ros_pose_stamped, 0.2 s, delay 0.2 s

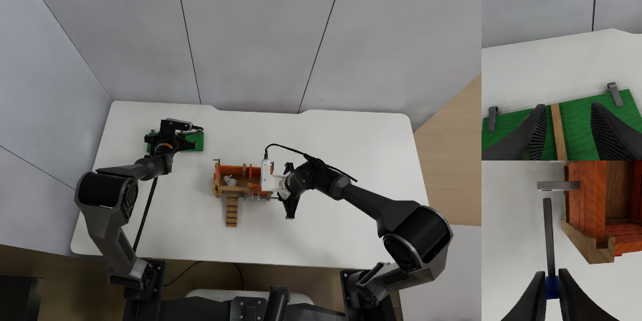R 242 -85 115, 4 18 -98, 100 -1 4, 9. L 461 274 102, 80 1 -60, -7 -99 -10, 35. Camera -32 36 968, 42 1 -91, 4 -100 1
right_pose: {position: {x: 0.2415, y: -0.0848, z: 0.1151}, orientation: {x: -0.707, y: -0.701, z: -0.079, w: 0.052}}
right_gripper: {position: 0.0095}
left_pose: {position: {x: 0.4607, y: 0.2737, z: 0.1021}, orientation: {x: -0.892, y: 0.054, z: -0.448, w: 0.031}}
left_gripper: {position: 0.0350}

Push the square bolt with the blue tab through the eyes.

right_pose: {position: {x: 0.2415, y: -0.0847, z: 0.1151}, orientation: {x: -0.707, y: -0.701, z: -0.078, w: 0.052}}
right_gripper: {position: 0.0000}
left_pose: {position: {x: 0.4651, y: 0.2861, z: 0.0739}, orientation: {x: -0.904, y: -0.007, z: -0.426, w: 0.020}}
left_gripper: {position: 0.0360}
